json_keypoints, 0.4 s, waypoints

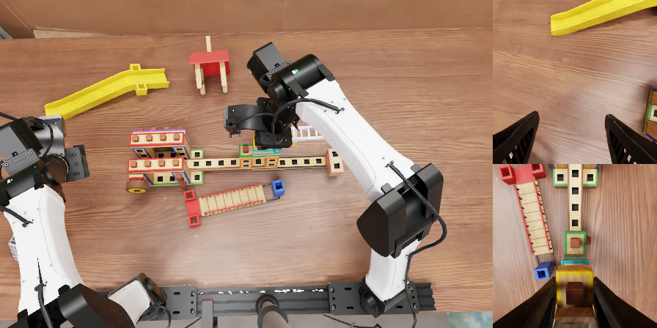R 335 -5 173, 0 25 -97, 100 2 1, 31. L 300 430 170, 49 29 -82, 22 -95 -21, 65. Camera 27 32 872, 34 0 -94, -2 -100 -1
{"right": {"points": [334.5, -35.0, 289.1, 309.3, -5.5, 172.8, 360.1, -4.2, 173.2]}, "left": {"points": [240.9, 394.6, 268.4, 309.0, 388.8, 160.9, 290.5, 470.2, 178.7]}}

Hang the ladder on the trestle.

{"right": {"points": [337.7, -32.7, 280.2, 325.5, -4.9, 163.7, 345.5, -4.4, 163.4]}, "left": {"points": [240.9, 394.5, 268.6, 308.8, 388.4, 161.0, 290.5, 470.0, 178.7]}}
